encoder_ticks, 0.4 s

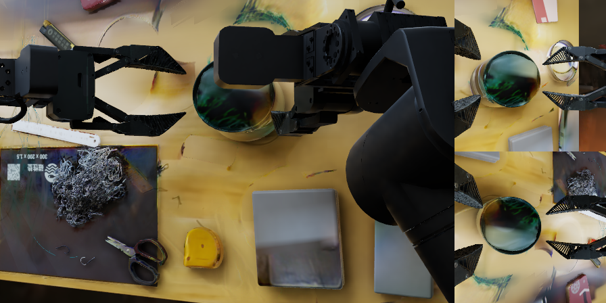R joints -15 -12 34 -88 28 23 67, 389 35 66, 1 64 -77, 100 0 0, 51. L joints -29 53 -55 -85 12 4 -53, 391 166 68, 1 -65 -76, -100 0 -1, 49. Camera 297 -196 718, 3 42 -91, 1 -91 -42
1874,1909,2430,1051,2369,2313,2809,51,1724,2647,1422,1076,2187,2095,1447,49

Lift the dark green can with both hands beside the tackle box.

1845,1891,2477,1124,2310,2277,2746,50,1726,2606,1408,1157,2166,2047,1455,49
